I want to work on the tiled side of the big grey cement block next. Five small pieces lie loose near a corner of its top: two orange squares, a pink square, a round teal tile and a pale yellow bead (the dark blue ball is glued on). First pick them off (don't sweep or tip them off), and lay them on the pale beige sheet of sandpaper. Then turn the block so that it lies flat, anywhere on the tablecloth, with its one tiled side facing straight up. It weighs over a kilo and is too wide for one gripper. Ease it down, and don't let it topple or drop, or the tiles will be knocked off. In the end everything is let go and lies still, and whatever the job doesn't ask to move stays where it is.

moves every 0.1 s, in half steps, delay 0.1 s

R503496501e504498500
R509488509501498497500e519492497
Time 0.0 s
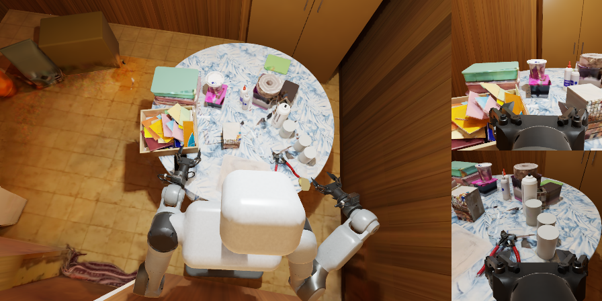C570 R626785321473558577594497535090e587768201 L462785362519525595598502479090e432765202

R518474517502498492500e537482494
R527462526504496486500e556470491
R526450536505492484500e574458490
R523440547504490482500e592444494
R517434557504488482500e604432499
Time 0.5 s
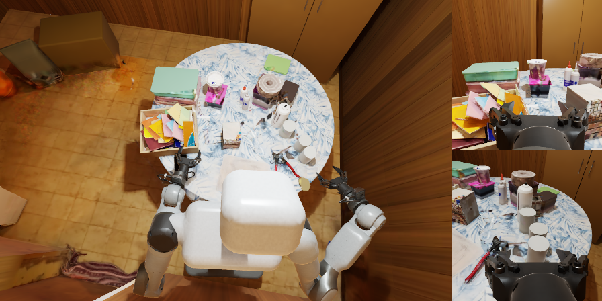C570 R631775327476556579592488537090e598761201 L462785362519525595598502479090e432765202

R504430568504486482500e611420509
R490428580504484482500e617408519
R471432586502480483500e618398535
R449440593500478484500e616390552
R427450598500478487500e608384567
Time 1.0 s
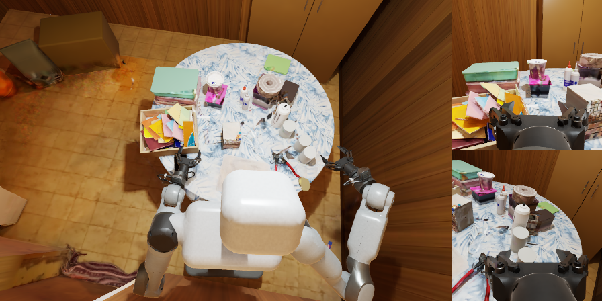C570 R629757347474555579585473546090e624741205 L462785362519525595598502479090e432765202

R405464598497476490500e600382585
R384482593494476494500e588382602
R369500586491478496500e575386619
R353522573487478498500e559396632
R342538561484478500500e542408643
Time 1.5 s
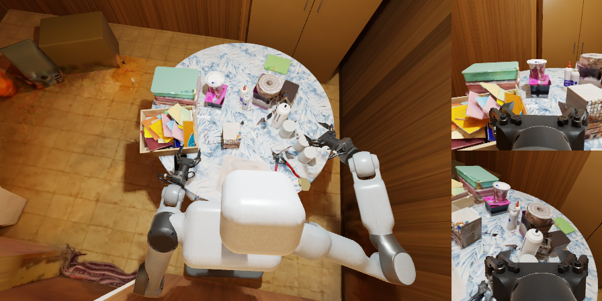C570 R605749370464557574575471559090e646714228 L462785362519525595598502479090e432765202

R337554546482478500500e525420650
R335568531479480500500e508432652
R338580514478482501500e494448650
R345582498478484501500e483460643
R358582485479486500500e472472630
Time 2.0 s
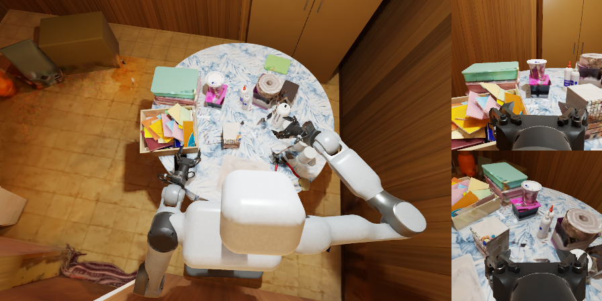C570 R567762380453566558567484573090e650698262 L462785362519525595598502479090e432765202

R369580475480488497500e466484620
R385576466480490497500e463492606
R399566463483490498500e464498589
R421554467487492498500e469500569
R442542472490494498500e474502550
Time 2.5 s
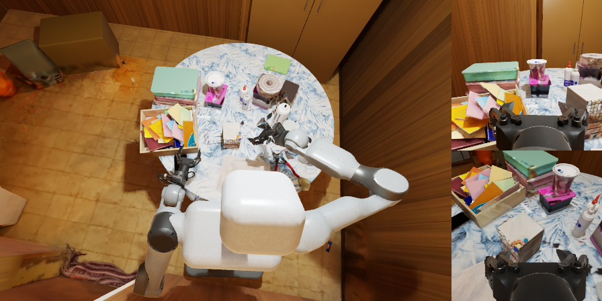C570 R540778375450575544561495579090e643694287 L462785362519525595598502479090e432765202

R466526482493496499500e485502531
R486512491e493502513
R497506499
hold
hold
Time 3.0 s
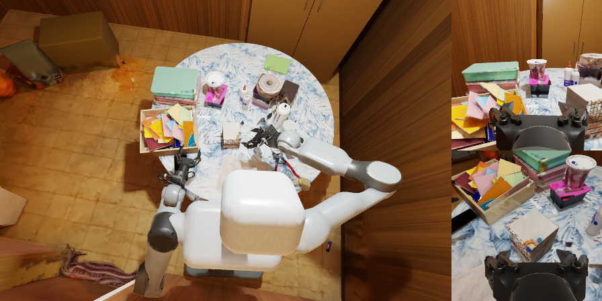C570 R534783372449576540559498580090e640694293 L462785362519525595598502479090e432765202

hold
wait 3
R496502502497516499460
R492504502495530498460
R478504489493530499460
R478504489493530499461e475488538
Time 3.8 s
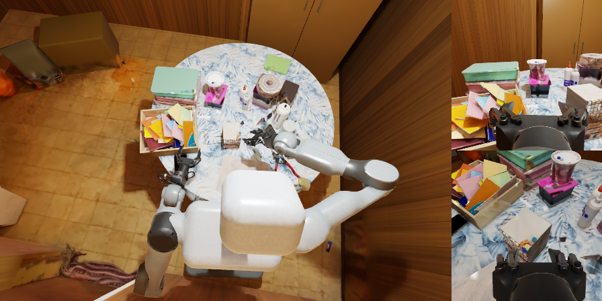C570 R534783374457578545571499570055e638695295 L462785362519525595598502479090e432765202

R477504492494532501472e469484544
R480504492495532498485
R480504492495530498500
R476504493493530499500
R477504494493530499500
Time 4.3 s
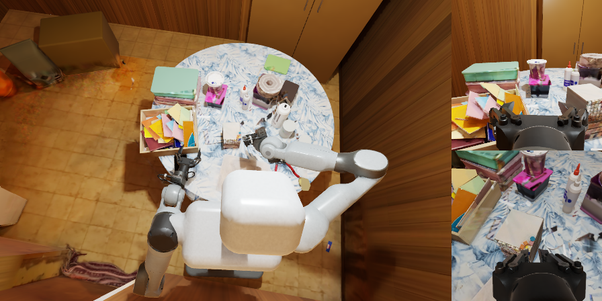C570 R531785373473581552590502543022e631694306 L462785362519525595598502479090e432765202

R477504494493530499500
R478504496493532499500
R478504498496532500500
R478504498496532500500
R479508495493532499500
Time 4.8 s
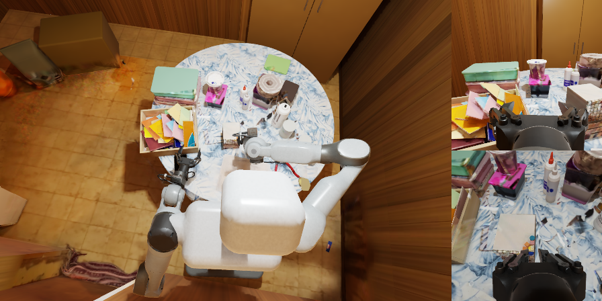C570 R527785372491584553599503513022e619696317 L462785362519525595598502479090e432765202

R477504499493532499500
R477504499493532499500
R478504501495532498500e433488540
R479506500495534498500e433484536
R484500504496532497500
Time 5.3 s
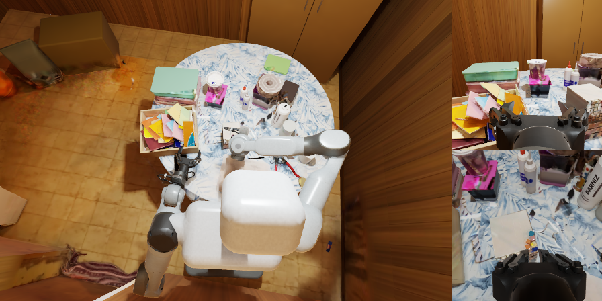C570 R524787372506588548599502484022e606698327 L462785362519525595598502479090e432765202

R484500504496532500500
R481502503496532500500
R482504500495530498500e445496520
R486504499496520500500e460494514
R488500504497520499500
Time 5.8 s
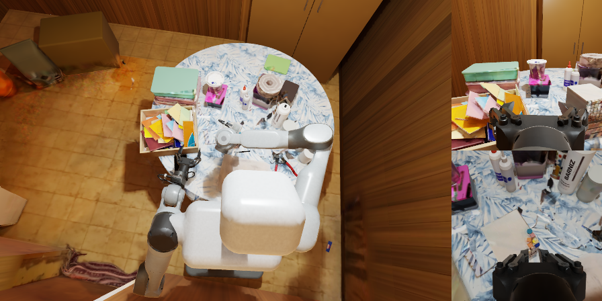C570 R520788372521590539589499454022e591697333 L462785362519525595598502479090e432765202

R493502504495528498500
R488500504497520499500
R492500502500508500500
hold
hold
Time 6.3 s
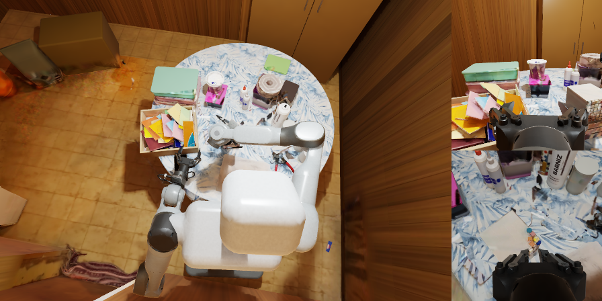C570 R518788372527591533581498441022e585698335 L462785362519525595598502479090e432765202

hold
R507508512
R513516520
R516516521
R514518513
R509518509
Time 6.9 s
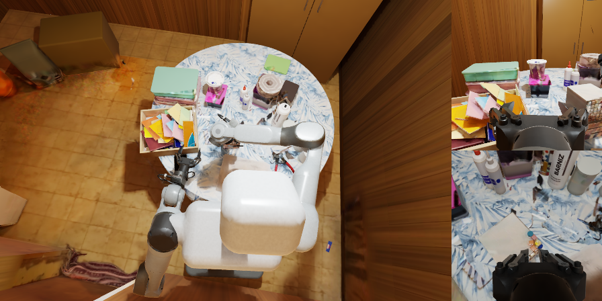C570 R519791375527591533581498441022e585699335 L462785362519525595598502479090e432765202

R506514503
R505510502
R504510503e505516497
R504510503e504518498
R502510499
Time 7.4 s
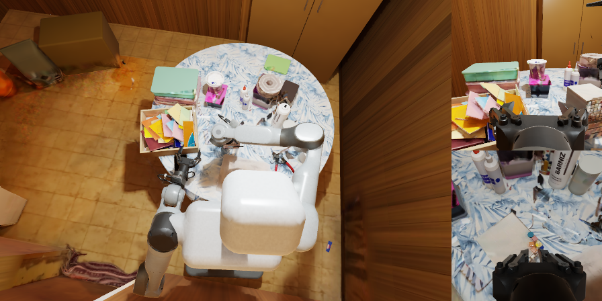C570 R520793376527590533581498441022e585701335 L462785362519525595598502479090e432765202

R503508501
R503508501
R503508501
R503510501
R502510499
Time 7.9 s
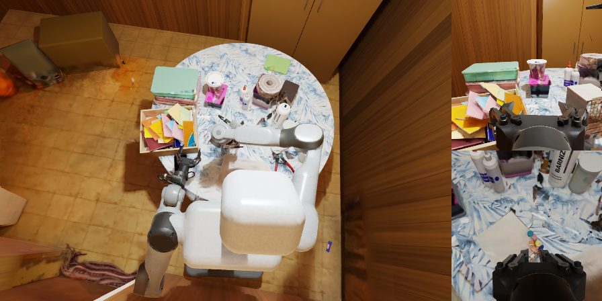C570 R520794376527590533581498441021e585703335 L462785362519525595598502479090e432765202

R502508499
R504508498
R504508498
R504508498
R504508498
R504508498
R502508499
R502508499
R504508498
R504508498
R504508498
R504508498
R504504498
R504500500
R504500500500500500494
R504502500500500500494
R504502500500500500490
R502500499500500500491
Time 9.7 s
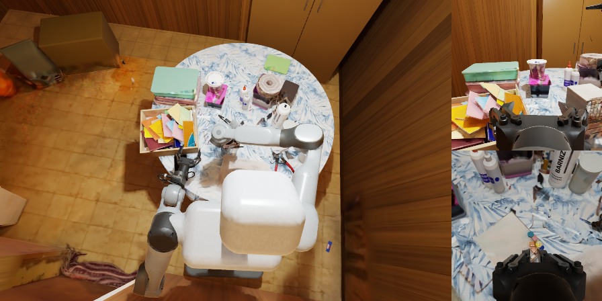C570 R520795376527590533580498441015e586703335 L462785362519525595598502479090e432765202

R502500499500500500493
R502502499500500500494
R503502501500500500495
R503500501500500500495
R499492498500500500504
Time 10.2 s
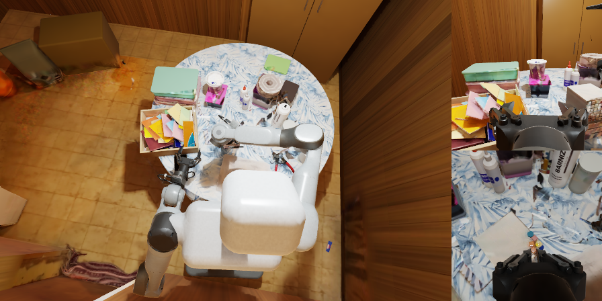C570 R520795376527591533581498441013e586703335 L462785362519525595598502479090e432765202

R498484496
R496474497
R496468502
R496476484
R498486467
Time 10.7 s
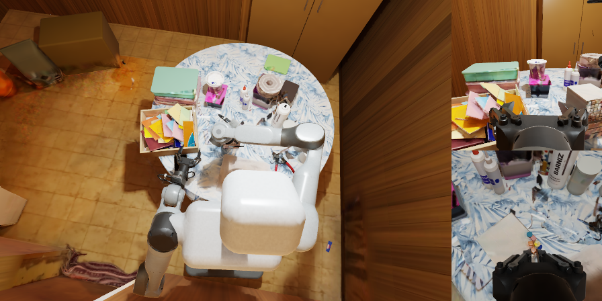C570 R520791375527591533580498440013e586701335 L462785362519525595598502479090e432765202

R497492461
R500494479
R499494485
R500496482
R500496482
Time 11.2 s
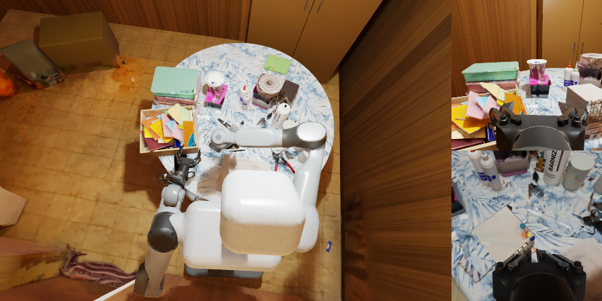C570 R520790368527591533580498440013e586698335 L462785362519525595598502479090e432765202

R499496485
R498496488
R499496489
R497496490
R497496490
